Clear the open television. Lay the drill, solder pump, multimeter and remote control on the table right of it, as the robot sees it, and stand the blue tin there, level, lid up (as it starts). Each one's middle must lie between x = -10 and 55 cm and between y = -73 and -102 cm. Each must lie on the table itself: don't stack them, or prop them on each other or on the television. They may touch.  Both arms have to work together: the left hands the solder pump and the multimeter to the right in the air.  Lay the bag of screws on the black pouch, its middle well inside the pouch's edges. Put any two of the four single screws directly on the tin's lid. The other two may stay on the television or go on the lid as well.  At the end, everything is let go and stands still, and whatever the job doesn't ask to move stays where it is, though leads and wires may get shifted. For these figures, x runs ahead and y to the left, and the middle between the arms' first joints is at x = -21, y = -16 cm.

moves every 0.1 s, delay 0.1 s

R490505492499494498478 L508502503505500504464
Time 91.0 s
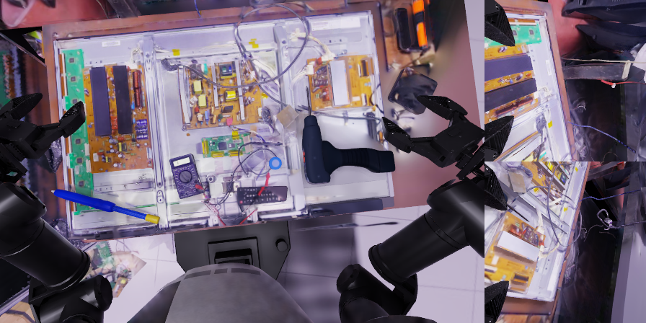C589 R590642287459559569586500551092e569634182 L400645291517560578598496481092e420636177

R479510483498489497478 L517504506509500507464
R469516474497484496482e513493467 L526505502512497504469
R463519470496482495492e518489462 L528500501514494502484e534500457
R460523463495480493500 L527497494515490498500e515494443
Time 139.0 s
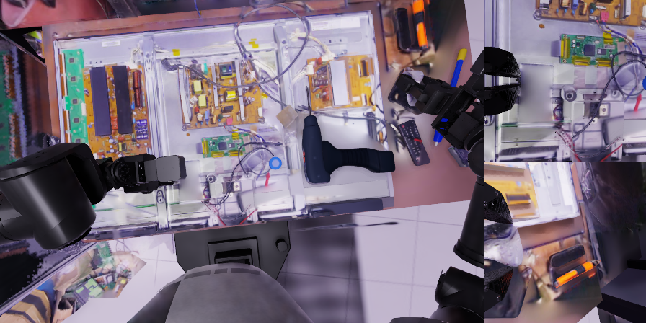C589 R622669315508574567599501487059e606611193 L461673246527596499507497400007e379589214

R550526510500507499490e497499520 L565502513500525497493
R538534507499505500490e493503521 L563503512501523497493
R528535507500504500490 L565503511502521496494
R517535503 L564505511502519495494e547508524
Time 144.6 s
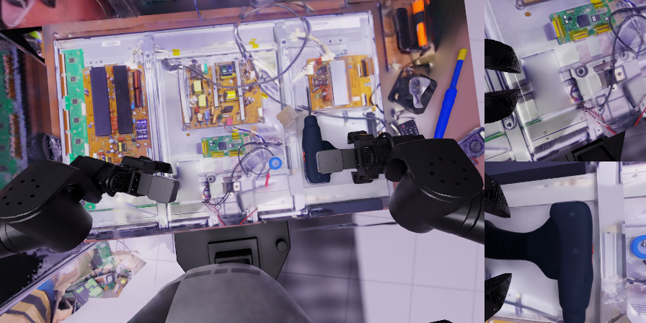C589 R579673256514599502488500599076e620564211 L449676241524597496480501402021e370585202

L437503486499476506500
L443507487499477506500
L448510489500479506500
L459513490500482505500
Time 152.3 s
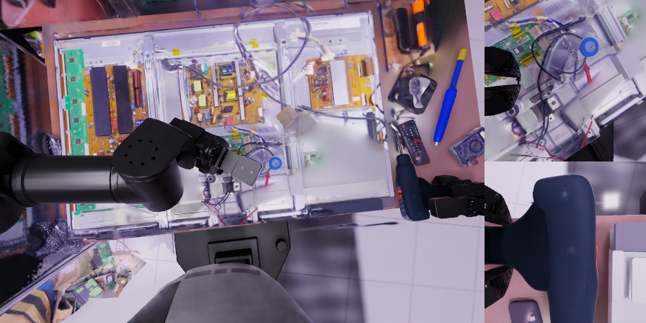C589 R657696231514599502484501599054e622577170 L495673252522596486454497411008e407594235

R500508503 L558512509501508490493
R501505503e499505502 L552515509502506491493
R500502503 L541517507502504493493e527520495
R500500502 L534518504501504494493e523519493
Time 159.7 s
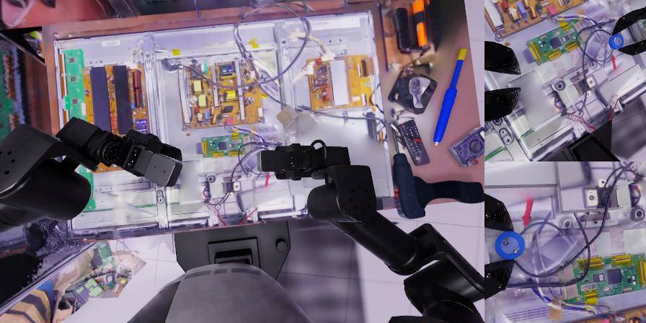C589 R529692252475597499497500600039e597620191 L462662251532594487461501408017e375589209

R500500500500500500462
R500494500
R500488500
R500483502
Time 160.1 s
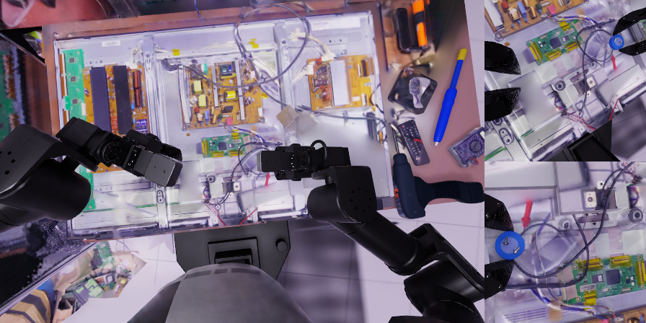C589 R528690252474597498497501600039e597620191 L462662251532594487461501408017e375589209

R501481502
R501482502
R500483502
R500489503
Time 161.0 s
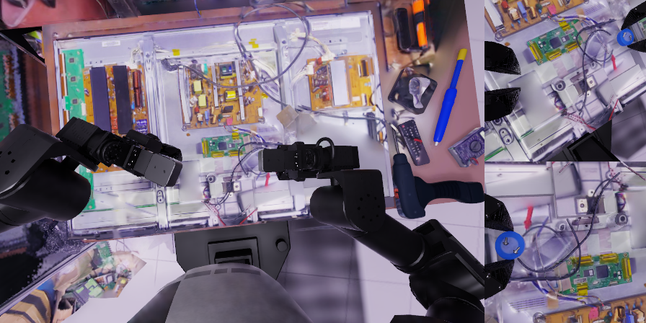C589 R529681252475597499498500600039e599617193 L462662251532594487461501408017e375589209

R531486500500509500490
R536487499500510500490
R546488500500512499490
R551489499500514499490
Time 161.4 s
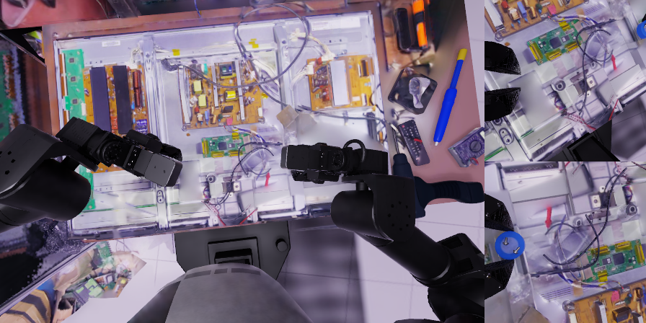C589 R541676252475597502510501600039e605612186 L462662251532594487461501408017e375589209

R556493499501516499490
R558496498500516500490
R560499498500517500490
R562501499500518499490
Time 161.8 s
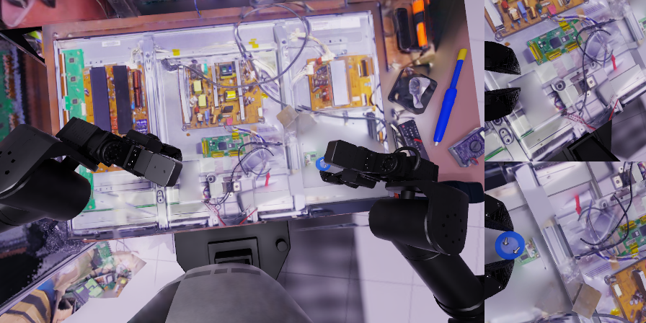C589 R563673252476597508530500595039e608607173 L462662251532594487461501408017e375589209

R560501498499517499490
R560501498499517500490
R560501498500517500490
R560501497500518500490
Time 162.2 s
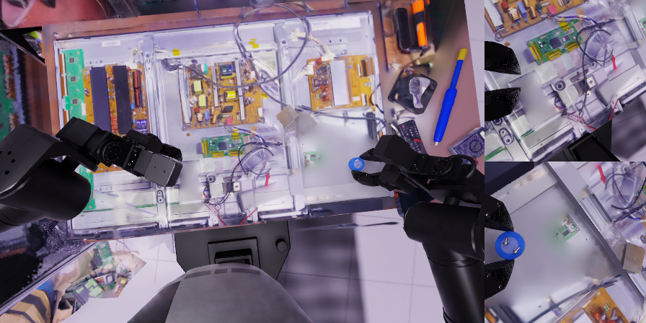C589 R586673252479597513551500586039e605606162 L462662251532594487461501408017e375589209

R559500498500518500490
R559500498500517500490
R558499499500517500490
R558499500500517500490e504497505
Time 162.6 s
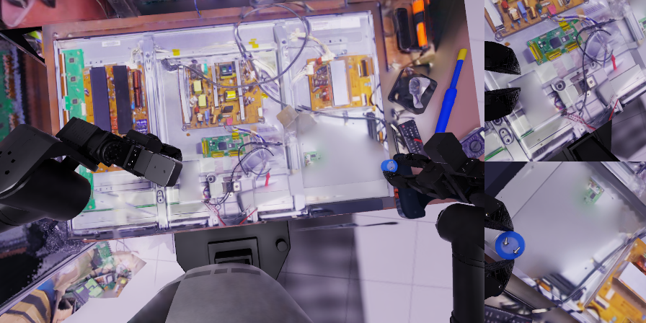C589 R610674251482597517570500571039e604607159 L462662251532594487461501408017e375589209

R558499500500518500490e506497508
R560499500500518499490
R558500500501517500490
R558500500501517500490
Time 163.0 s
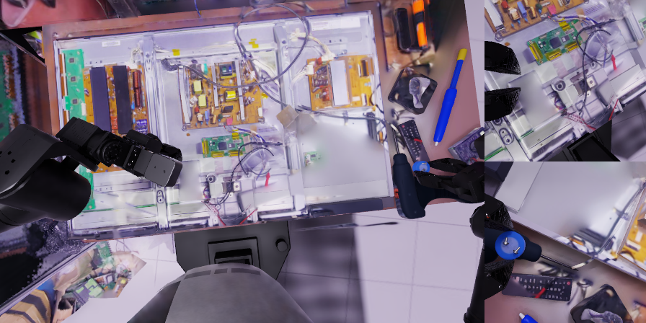C589 R633674250487597521586501552039e606606163 L462662251532594487461501408017e375589209

R556504500501517500490
R554507501500516500490
R546515500500514500490
R539519501501512500490
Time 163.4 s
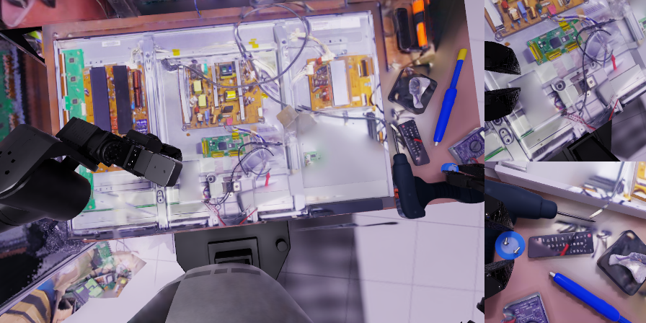C589 R655676249492597523595500531039e608606170 L462662251532594487461501408017e375589209

R527527500500509501490
R521530501500507500490
R511532501500504500490
R505532501
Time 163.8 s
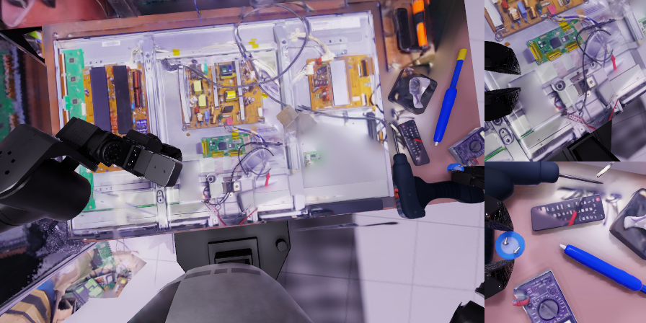C589 R666687249496597524598499520039e609607178 L462662251532594487461501408017e375589209

R500529501
R498526500
R498519500
R499514500
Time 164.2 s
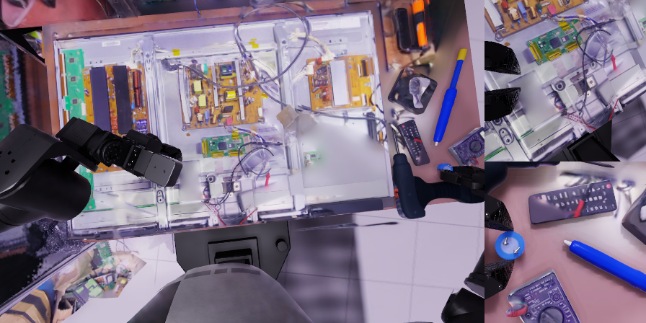C589 R667698249496597524598499519039e607609182 L462662251532594487461501408017e375589209

R499509501
R499507500
R499504501
R499502500
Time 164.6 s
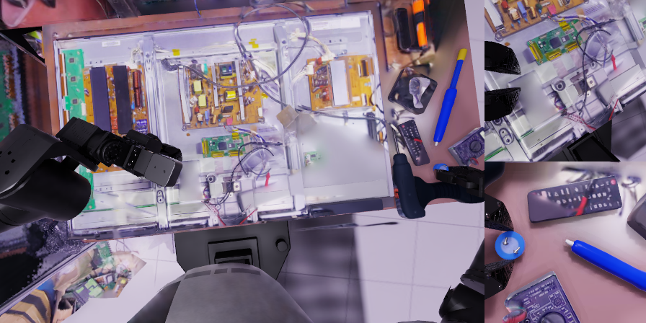C589 R667701249496597524598500519039e607610184 L462662251532594487461501408017e375589209

R499501501500500501516
R499501500500500501516
R499501500500501500514
R499500501500500500507
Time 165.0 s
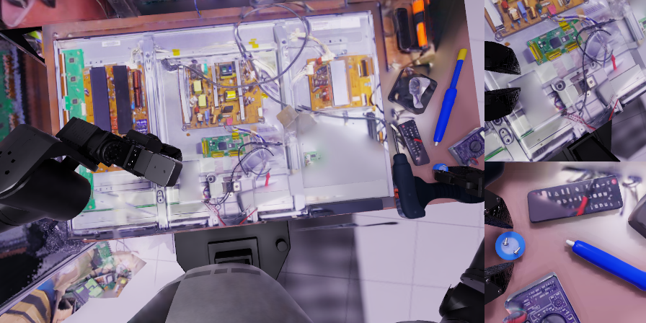C589 R667701249495597524598500519050e607610184 L462662251532594487461501408017e375589209

hold
hold
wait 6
R500489500
R500479500
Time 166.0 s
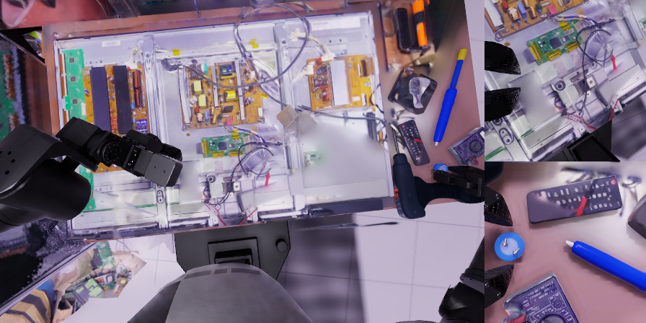C589 R667701249495597524598501519054e607610184 L462662251532594487461501408017e375589209

R502465500503500500500
R502457499505500500500
R502453499508501501500
R501452498510501502500
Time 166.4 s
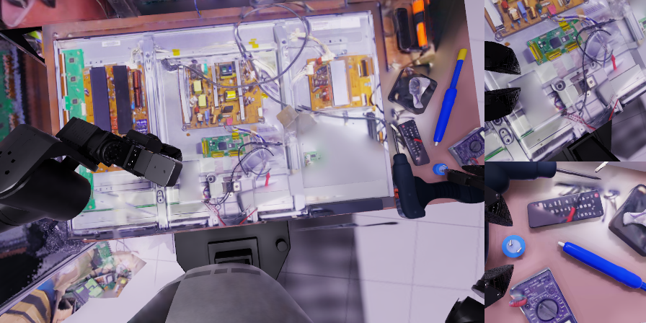C589 R667686250494595529598500519054e608608178 L462662251532594487461501408017e375589209

R502457498511501502500
R502462498512500501500
R500480498507500501500
R501494497
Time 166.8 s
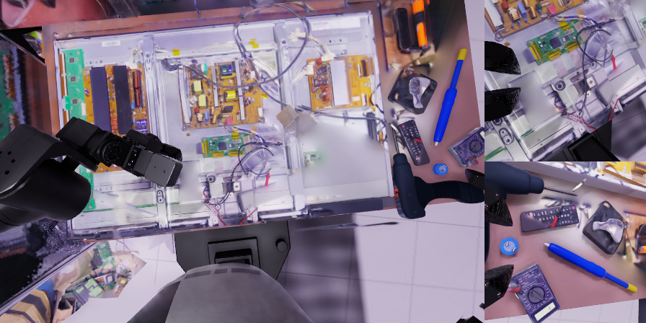C589 R667670250492590543598500519054e607607170 L462662251532594487461501408017e375589209

hold
hold
hold
hold
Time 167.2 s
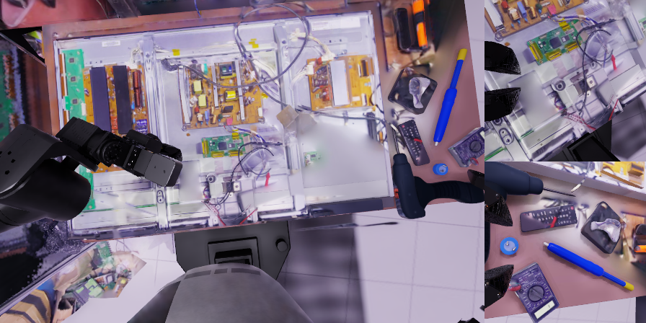C589 R667669250491590544598500519054e607607169 L462662251532594487461501408017e375589209

hold
hold
hold
hold
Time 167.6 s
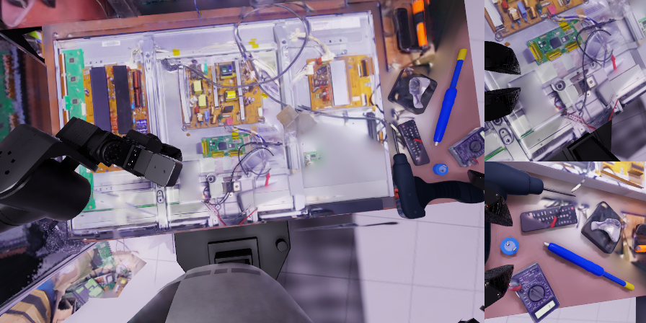C589 R667669250491590544598500519054e607607169 L462662251532594487461501408017e375589209

hold
hold
hold
hold
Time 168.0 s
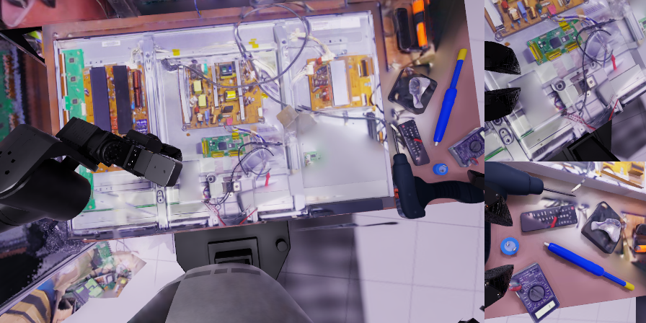C589 R667669250491590544598500519054e607607169 L462662251532594487461501408017e375589209

done
